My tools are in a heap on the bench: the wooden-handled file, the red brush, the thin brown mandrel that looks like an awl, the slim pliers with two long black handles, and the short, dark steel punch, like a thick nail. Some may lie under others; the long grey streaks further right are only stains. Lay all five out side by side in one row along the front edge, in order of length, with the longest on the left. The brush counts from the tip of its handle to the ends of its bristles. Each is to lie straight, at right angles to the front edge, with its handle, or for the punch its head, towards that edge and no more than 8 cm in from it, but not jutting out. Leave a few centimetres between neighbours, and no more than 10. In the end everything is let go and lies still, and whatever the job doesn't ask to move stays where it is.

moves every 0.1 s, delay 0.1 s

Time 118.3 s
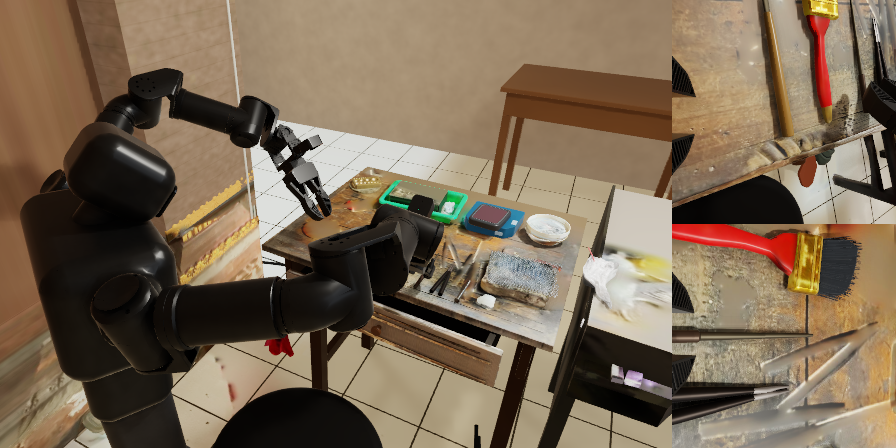C532 R550683489532578554586500449029e500610384 L491671531550574454432500426024e381597543

R486438488493500503518
R484438488493500503522
R485438488493500503514
R490450490494500503509
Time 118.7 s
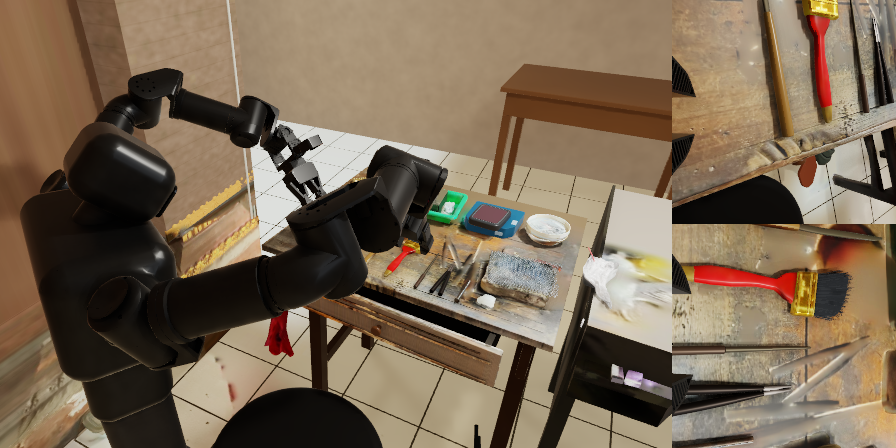C532 R542661483525586545587500450054e496597386 L491671531550574454432500426024e381597543

R494462493495500502500
R499482496497501501500
R501492500
R501498499
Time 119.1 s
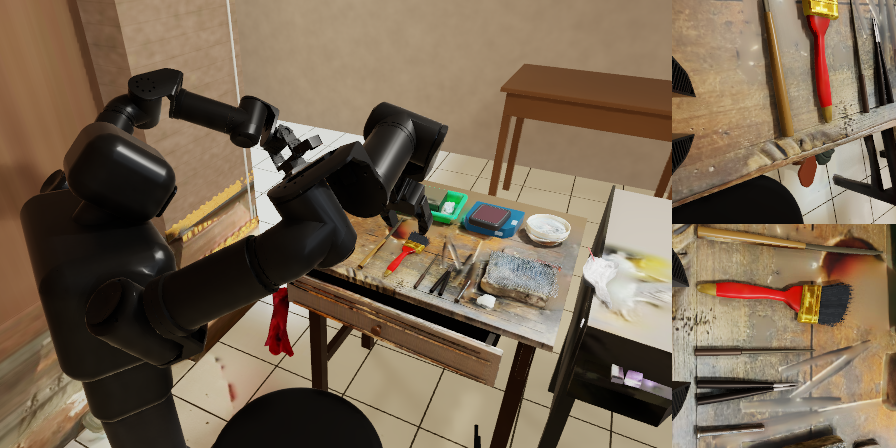C532 R540649481523589539587500450060e492589391 L491671531550574454432500426024e381597543

R501498500
R501498500
R501498500
R501498500
R501498500
R501498500
R501498500
R500498500
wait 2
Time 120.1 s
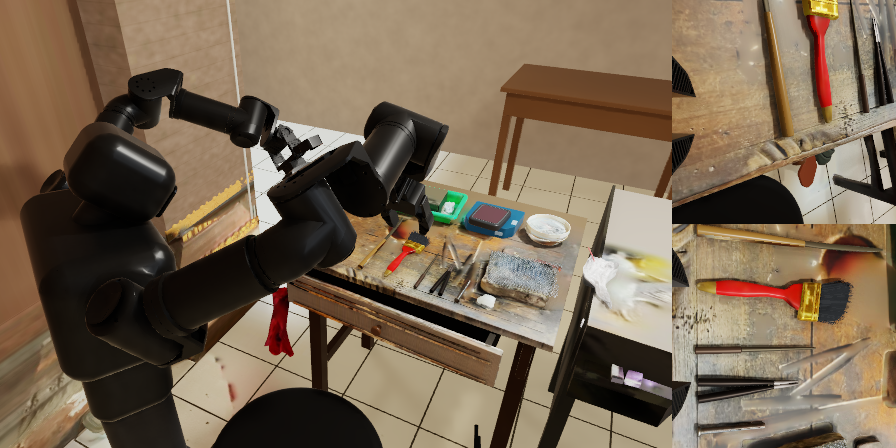C532 R540649481523589539586500450060e492589391 L491671531550574454432500426024e381597543

hold
hold
hold
hold
